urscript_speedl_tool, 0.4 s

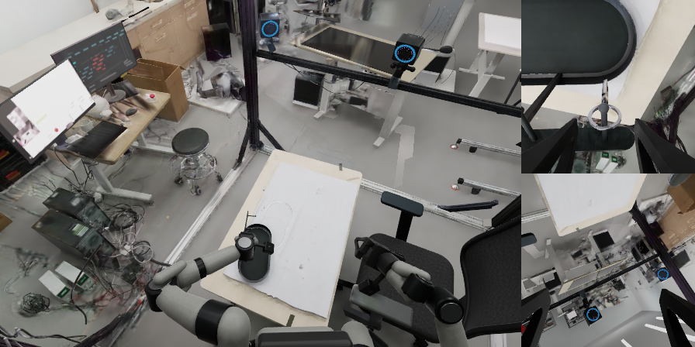R 318 792 376, -13 60 79, -86 -47 22, 89. L -85 1096 491, -8 100 1, -11 0 -99, 46. Camera 1293, -2 76 65, 100 2 0

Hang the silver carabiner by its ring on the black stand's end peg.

speedl(in_tool([0.000, 0.000, 0.000, 0.00, 0.00, 0.00]), a=5) # right
rq_move(2) # right
speedl(in_tool([0.026, -0.002, -0.096, 0.00, 0.00, -0.01]), a=5) # left
rq_move(123) # left
